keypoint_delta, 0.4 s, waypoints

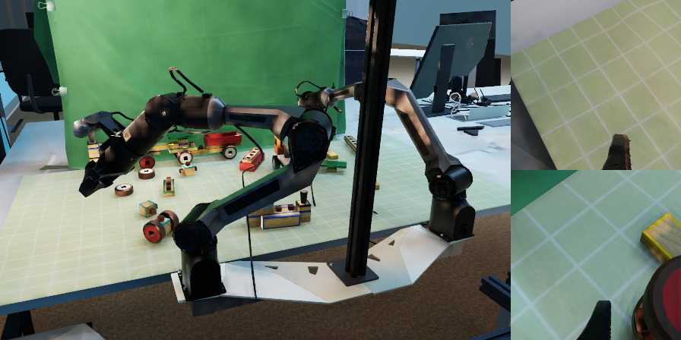R 216 423 1390, 26 71 66, 93 0 -36, 79. L -311 312 738, -72 68 14, 21 2 98, 52. Camera 499, 0 36 93, 100 0 0

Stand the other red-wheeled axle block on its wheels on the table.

R506506511507502499497503498 L500497500498496506496496498
